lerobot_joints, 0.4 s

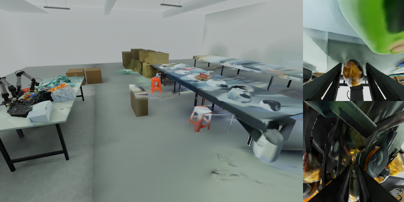R joints -38 99 58 -53 0 35, 211 -392 40, -6 4 -100, -95 -30 5, 14. L joints 12 105 54 -60 -1 3, 193 274 13, -37 -6 -93, 16 -99 0, 53. Camera 1726 -3287 1052, 27 88 -39, 95 -30 0
{"right_j1.pos": -37.5, "right_j2.pos": 99.0, "right_j3.pos": 57.7, "right_j4.pos": -53.1, "right_j5.pos": 0.5, "right_j6.pos": 35.2, "right_grip.pos": 16, "left_j1.pos": 11.7, "left_j2.pos": 105.0, "left_j3.pos": 53.5, "left_j4.pos": -60.2, "left_j5.pos": -1.1, "left_j6.pos": 2.6, "left_grip.pos": 59}

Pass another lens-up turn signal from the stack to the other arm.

{"right_j1.pos": -34.5, "right_j2.pos": 92.1, "right_j3.pos": 58.3, "right_j4.pos": -60.7, "right_j5.pos": 0.2, "right_j6.pos": 38.4, "right_grip.pos": 0, "left_j1.pos": 13.8, "left_j2.pos": 99.2, "left_j3.pos": 58.7, "left_j4.pos": -68.9, "left_j5.pos": 3.5, "left_j6.pos": 0.8, "left_grip.pos": 59}
